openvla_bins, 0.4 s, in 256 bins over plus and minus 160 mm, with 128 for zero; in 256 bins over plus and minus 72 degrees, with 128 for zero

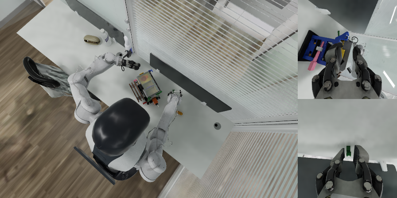R 229 -40 1337, 10 -18 98, -96 -27 5, 23. L -89 -287 1191, 95 15 29, 32 -20 -93, 24. Camera 1312, 1 -22 -98

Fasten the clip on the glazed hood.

129 127 131 127 128 128 0 128 128 128 128 128 128 50
